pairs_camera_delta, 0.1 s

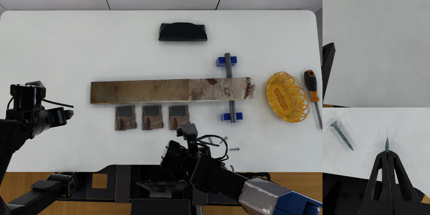R 93 145 786, -3 -6 100, 98 -17 2, 4. L -322 25 724, -4 -11 99, 98 -18 2, 94. Camera 840, 0 -14 -99

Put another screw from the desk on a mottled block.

R: position x=-1 y=-1 z=-3 rotation rx=+0.3 ry=-0.7 rz=+0.3 grip=-4 | L: position x=+0 y=+0 z=+0 grip=+1
